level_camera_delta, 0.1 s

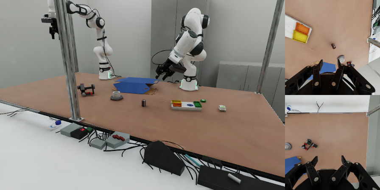R -778 7 1584, -8 100 0, -89 -7 46, 89. L 123 258 1129, -47 82 33, -83 -28 -48, 60. Camera 487, 0 32 95, 100 0 0

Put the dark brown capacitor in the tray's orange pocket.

L480530502510483502500
